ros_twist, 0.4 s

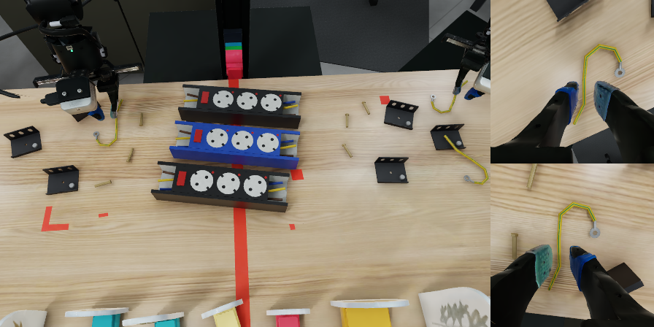R 185 -230 34, 33 5 -94, 14 -99 0, 14. L 174 408 33, 15 -10 -98, -53 -84 0, 15. Camera 519 -4 543, -41 2 -91, 6 100 0

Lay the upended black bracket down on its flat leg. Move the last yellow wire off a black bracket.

right_twist: {linear: {x: -0.122, y: -0.160, z: 0.099}, angular: {x: 0.24, y: -0.56, z: 1.24}}
right_gripper: {position: 0.072}
left_twist: {linear: {x: 0.097, y: -0.021, z: 0.053}, angular: {x: -0.11, y: -0.32, z: 1.26}}
left_gripper: {position: 0.022}
